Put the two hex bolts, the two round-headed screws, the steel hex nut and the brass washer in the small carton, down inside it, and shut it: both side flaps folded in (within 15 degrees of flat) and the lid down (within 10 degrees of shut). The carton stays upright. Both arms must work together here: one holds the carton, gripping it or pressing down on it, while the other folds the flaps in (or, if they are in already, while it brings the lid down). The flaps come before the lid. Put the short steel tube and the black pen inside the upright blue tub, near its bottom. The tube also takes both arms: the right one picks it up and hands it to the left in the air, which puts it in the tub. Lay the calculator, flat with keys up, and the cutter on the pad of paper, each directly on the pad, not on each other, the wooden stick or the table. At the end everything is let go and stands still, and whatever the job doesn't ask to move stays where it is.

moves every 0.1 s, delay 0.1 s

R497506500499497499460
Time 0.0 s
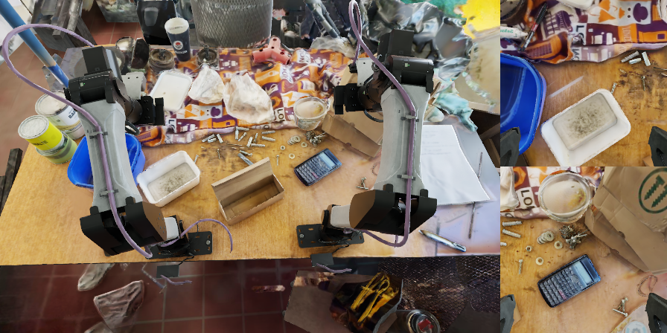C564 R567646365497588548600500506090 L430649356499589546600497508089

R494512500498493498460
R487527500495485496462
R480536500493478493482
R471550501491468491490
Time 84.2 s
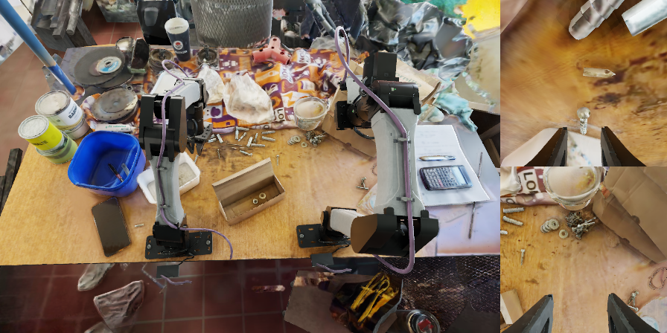C564 R563653358497588548600500507037 L451715365492593464597499475022

L500512503503500500500
L500509504503500500500
L500507504
L501505504
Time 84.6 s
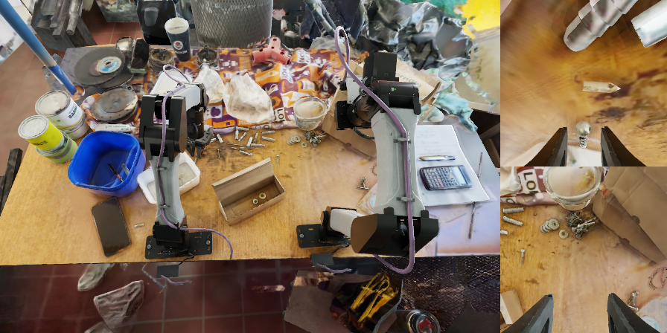C564 R563653358497588548600500507037 L451718364492593465597499475023

L501503504
L500502503
L500502502
L500502502501500500495
L501502502501500500495
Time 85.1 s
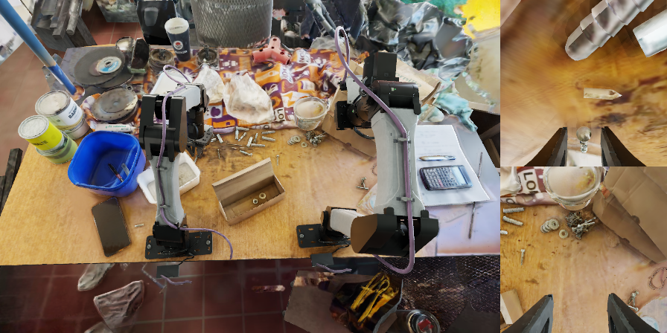C564 R563653358497588548600500507037 L451718365492594466597499475022

L500501501501500500491
L500500501501500500491
L500500500500500500492
L500500501501500500494
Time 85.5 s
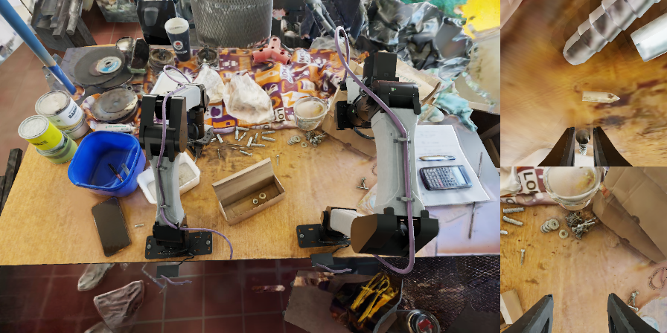C564 R563653358497588548600500507037 L451719365492594466597499475011

L499500501501500500495
L499500501501500500495
L499500501501500500495
L500500501501500500506
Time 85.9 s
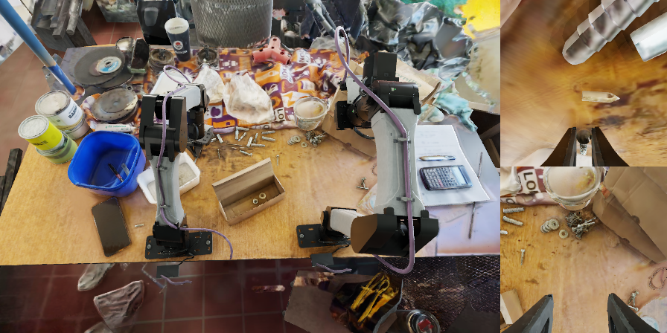C564 R563653358497588548600500507037 L451719365492594466597499475010

hold
hold
hold
L500495502
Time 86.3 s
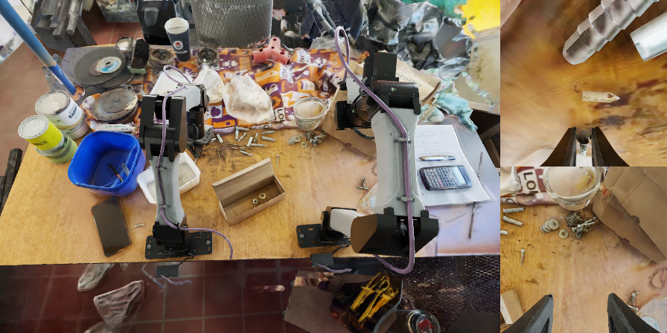C564 R563653358497588548600500507037 L451719365492594467597499475010

L501490504
L501481507
L502472510
L503455514
L505444513
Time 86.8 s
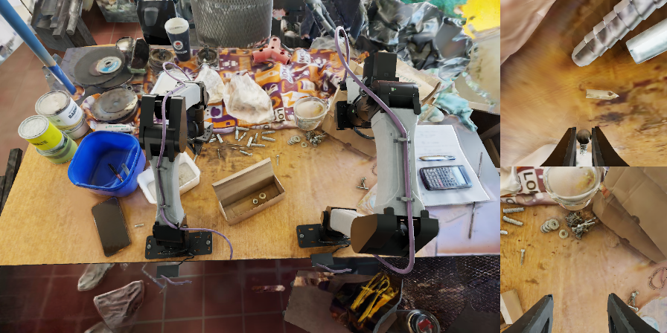C564 R563653358497588548600500507037 L451716368492595469597500474010

L510438501498502500500
L515437487496504500500
L524443462496510499500
L531442450499515499500
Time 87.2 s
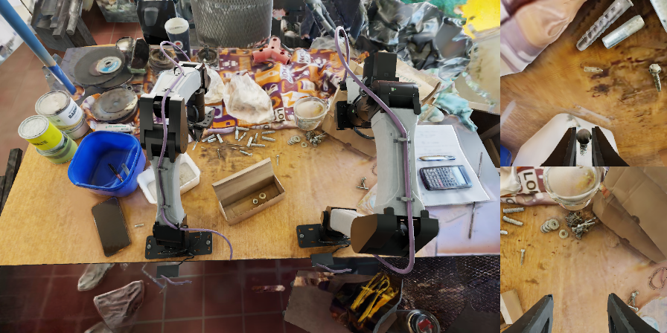C564 R563653358497588548600500507037 L454702372491596472596500471010

L537442438503519498500
L540445433505522498500
L543456432505522497500
L544464433505522497500
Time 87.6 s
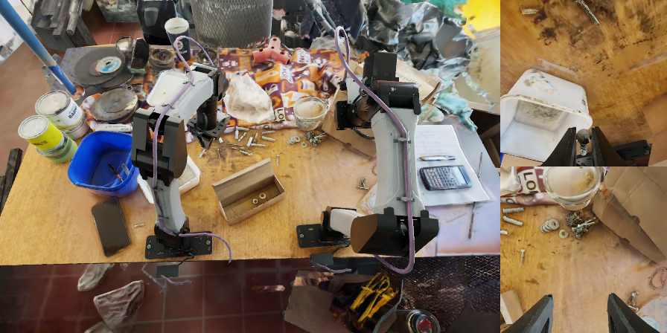C564 R563653358497588548600500507037 L466687354487597479588501452010

L546476435505521497500
L548485436505519498500
L545495443505517498500
L543502451506514497500
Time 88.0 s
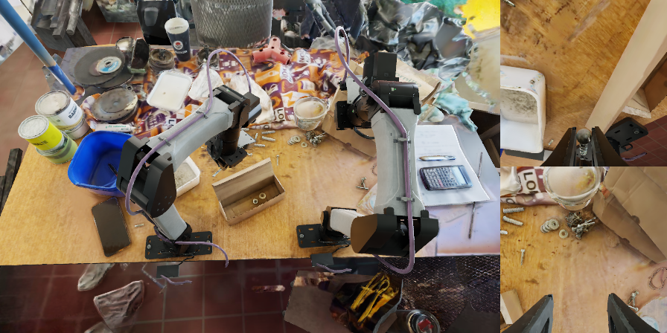C564 R563653358497588548600500507037 L481681332484598490569504428010

L532515466506512496500
L525525477507510495500
L516535490507510495500
L512540499508511494500
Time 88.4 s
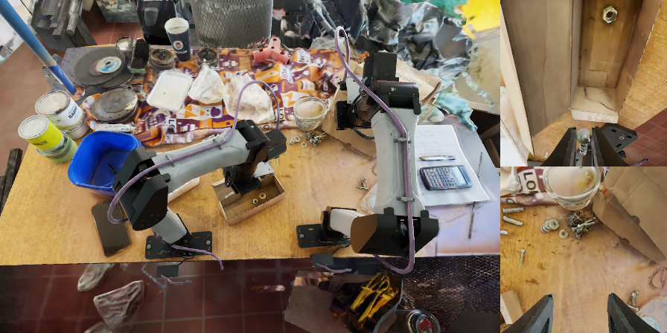C564 R563653358497588548600500507037 L489689319483598496555506417010

L511539505508508494500
L512536507507505493500
L515530508506503493500
L514528507504501494500
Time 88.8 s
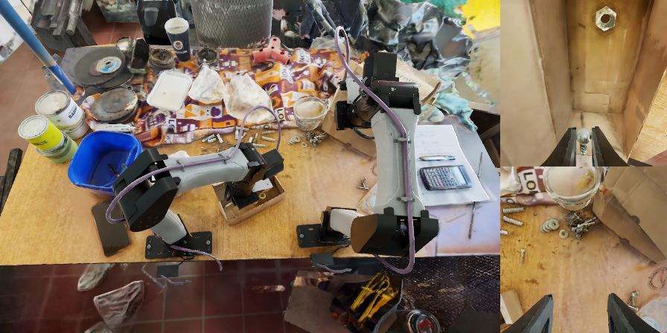C564 R563653358497588548600500507037 L488703317484599501549509413010

L512524506503501496500
L510519505502501496500
L509513505502501497500
L508510504501501497500
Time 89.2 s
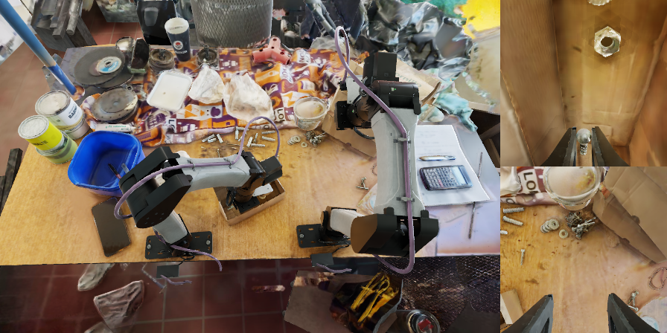C564 R563653358497588548600500507037 L490712318486599503549509413010

L506505503
L504502502
L504498501500501499514
L503498501500501499507
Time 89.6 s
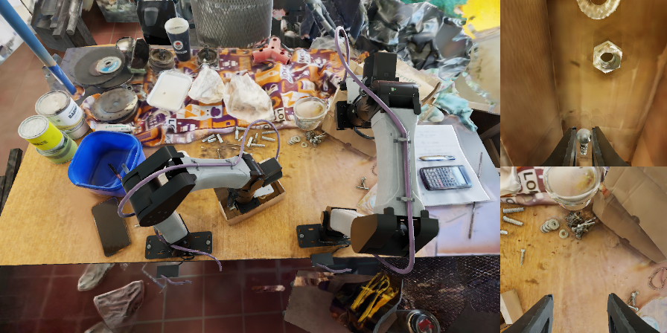C564 R563653358497588548600500507037 L491715319488599504549509413012

L502498500
L502497500
L502497500
L502497500
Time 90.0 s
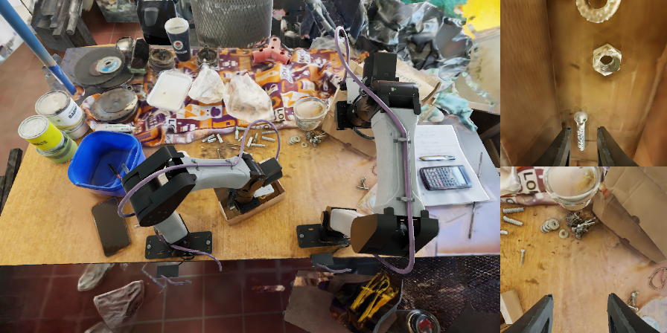C564 R563653358497588548600500507037 L491715319489599504548509413017

L502497500
L502497500
L502497500
L502498500
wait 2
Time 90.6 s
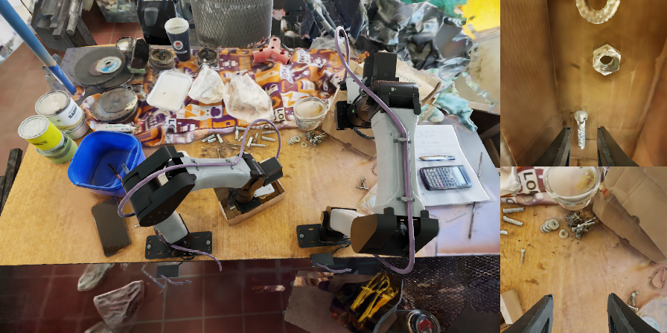C564 R563653358497588548600500507037 L491714319488599504548509413017

hold
L502493500
L503487500
L504473499
L504462498
L503446497500497499500
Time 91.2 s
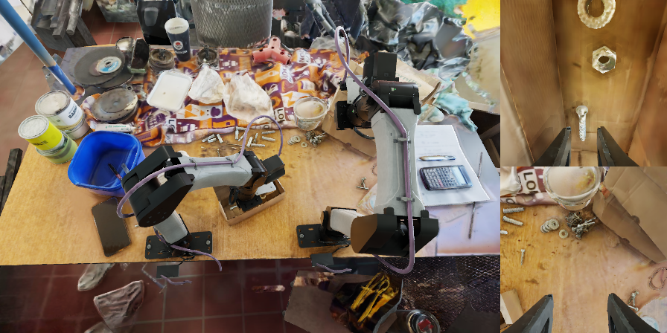C564 R563653358497588548600500507037 L493710319489599504548509413017

L500437495500495498500
L495436497500493498500
L490440497500492498500
L487455511499490498500
